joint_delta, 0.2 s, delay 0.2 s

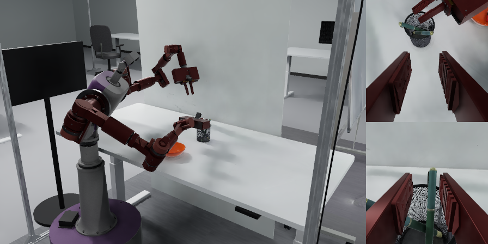R joints 5 84 17 -86 34 22 25, 535 215 133, 44 88 -18, 89 -45 0, 24. L joints -42 31 -29 -111 -108 89 -1, 440 338 271, 28 -45 -85, -84 -54 1, 25. Camera 602 -1715 827, -9 93 -34, 99 10 0

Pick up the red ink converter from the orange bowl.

R569394469366597567501494 L500501501504501500503499
